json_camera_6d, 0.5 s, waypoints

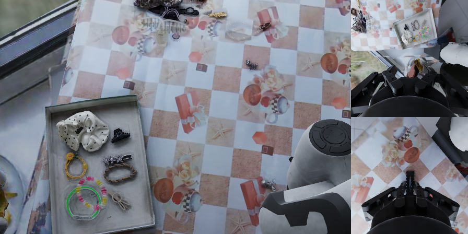R 256 195 917, 8 51 86, -77 57 -27, 25. L -334 -66 690, -1 32 95, -18 93 -32, 85. Camera 952, 0 -35 -94
{"right": {"position": [0.256, 0.195, 0.917], "rotation": [0.627, 0.643, -0.439, -0.775, 0.573, -0.267], "gripper": 0.025}, "left": {"position": [-0.334, -0.066, 0.690], "rotation": [0.984, 0.174, -0.048, -0.180, 0.931, -0.317], "gripper": 0.085}}

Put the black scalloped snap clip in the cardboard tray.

{"right": {"position": [0.202, 0.161, 0.863], "rotation": [0.700, 0.576, -0.422, -0.711, 0.619, -0.334], "gripper": 0.000}, "left": {"position": [-0.334, -0.066, 0.690], "rotation": [0.984, 0.174, -0.048, -0.180, 0.931, -0.317], "gripper": 0.085}}
